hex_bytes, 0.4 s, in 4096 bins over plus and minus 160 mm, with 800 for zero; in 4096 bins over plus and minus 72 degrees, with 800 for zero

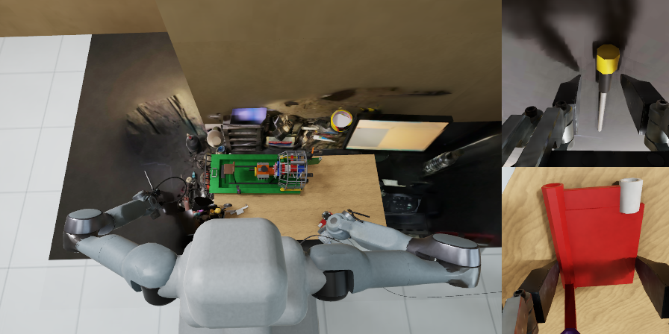R 368 1299 131, 18 97 19, -71 0 70, 64. L -549 1447 303, -22 89 40, -88 0 -48, 34. Camera 1460, -1 96 29, 100 1 0

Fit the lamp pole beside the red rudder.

800800800800800800C4480380C82B800800800A69
